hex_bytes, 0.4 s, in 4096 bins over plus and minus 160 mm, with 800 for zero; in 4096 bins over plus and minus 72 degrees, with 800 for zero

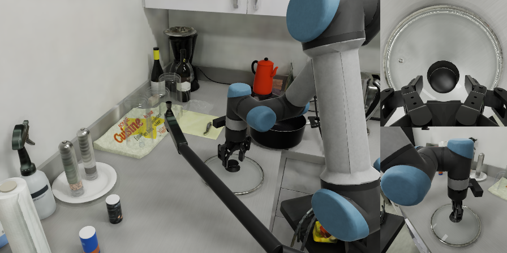R 162 692 921, 0 100 0, 84 0 54, 66. Camera 754, 0 51 86, 100 0 0

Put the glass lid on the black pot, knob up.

8067FF7F17FC810801B1F
